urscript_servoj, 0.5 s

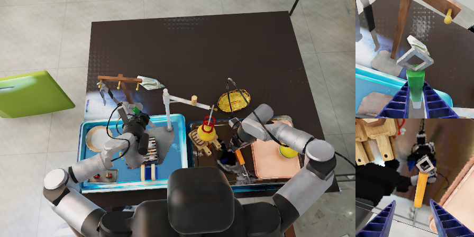R joints -76 -73 82 -97 83 -68 108, 344 -275 120, -5 11 -99, 36 -92 -12, 60. L joints -51 62 -52 -122 18 71 -12, 516 181 233, 82 -2 -57, 23 -90 36, 22. Camera 6 25 1356, 38 -2 -92, -7 -100 -1
servoj([-1.3179, -1.2780, 1.4263, -1.6911, 1.4456, -1.1805, 1.8764]) # right
rq_move(108) # right
servoj([-0.8984, 1.0874, -0.9133, -2.1337, 0.3139, 1.2478, -0.2109]) # left
rq_move(201) # left

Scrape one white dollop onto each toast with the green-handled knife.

servoj([-1.4094, -1.1245, 1.5428, -1.5174, 1.4109, -1.3440, 2.0409]) # right
rq_move(131) # right
servoj([-0.9297, 1.1072, -1.0123, -2.0494, 0.1528, 1.0856, -0.0329]) # left
rq_move(255) # left
